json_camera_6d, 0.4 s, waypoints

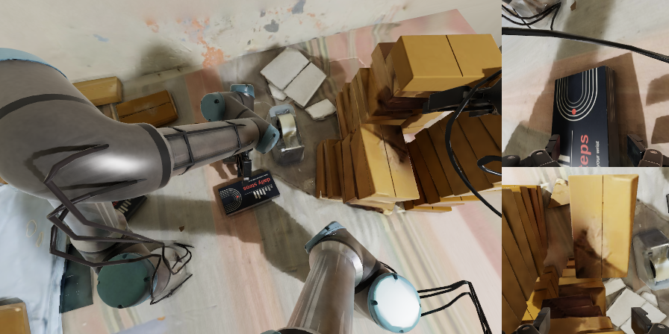R 394 -114 426, 3 -7 100, -100 -7 3, 87. L -29 47 771, -1 93 38, -26 -36 89, 74. Camera 761, -3 -37 -93
{"right": {"position": [0.394, -0.114, 0.426], "rotation": [-0.068, 0.995, 0.076, -0.997, -0.071, 0.027], "gripper": 0.087}, "left": {"position": [-0.029, 0.047, 0.771], "rotation": [-0.966, 0.091, -0.244, -0.260, -0.364, 0.894], "gripper": 0.074}}

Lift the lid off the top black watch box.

{"right": {"position": [0.394, -0.114, 0.426], "rotation": [-0.068, 0.995, 0.076, -0.997, -0.071, 0.027], "gripper": 0.087}, "left": {"position": [-0.033, 0.027, 0.732], "rotation": [-0.966, 0.100, -0.239, -0.259, -0.364, 0.894], "gripper": 0.088}}
